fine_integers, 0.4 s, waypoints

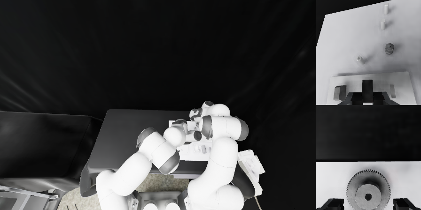R 597 -394 50, 0 0 -100, -5 -100 0, 52. L 456 -206 40, 42 17 -89, -7 -97 -21, 10. Camera -77 38 1089, 66 -2 -75, -2 -100 1
59736,-39431,4976,31370,-708,55,5230,45607,-20644,4046,-28725,1671,-6305,1013

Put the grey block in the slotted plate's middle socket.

60001,-39457,4898,31357,-655,78,5227,45486,-20729,3949,-28770,1740,-6158,0
